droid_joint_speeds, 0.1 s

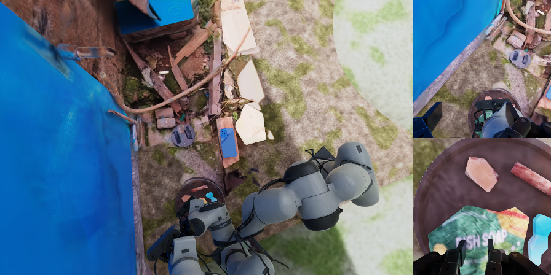R joints 59 42 7 -99 -5 140 63, 270 304 120, -3 0 -100, 9 -100 0, 32. L joints 5 -64 7 -162 1 125 7, 343 363 502, 47 -2 -88, 2 -100 3, 88. Camera 415 130 1429, 10 -9 -99, -67 -74 0

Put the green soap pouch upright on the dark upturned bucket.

[-0.01, 0.06, 0.00, 0.01, 0.00, 0.04, -0.01, 1.00, 0.00, 0.00, 0.00, 0.00, 0.00, 0.00, 0.00, 0.00]
